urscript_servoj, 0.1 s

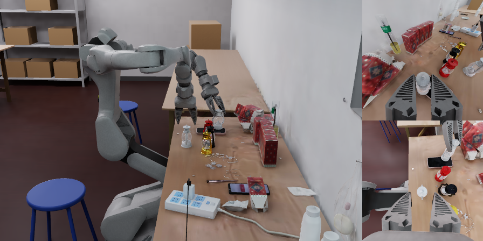R joints 18 -46 -101 -128 83 -60 14, 374 21 142, 2 37 -93, 100 -4 0, 75. L joints 73 79 14 -107 -48 39 -45, 539 261 111, 40 -55 -73, -80 -60 2, 52. Camera 520 -1768 804, -9 93 -34, 100 10 0
servoj([0.3202, -0.8031, -1.7607, -2.2370, 1.4474, -1.0541, 0.2388]) # right
rq_move(96) # right
servoj([1.2785, 1.3761, 0.2382, -1.8651, -0.8458, 0.6737, -0.7898]) # left
rq_move(145) # left

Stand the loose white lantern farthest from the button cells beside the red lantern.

servoj([0.3260, -0.8031, -1.7683, -2.2370, 1.4490, -1.0489, 0.2388]) # right
rq_move(92) # right
servoj([1.0156, 1.1664, 0.3963, -1.8847, -0.6897, 0.7969, -0.8427]) # left
rq_move(158) # left
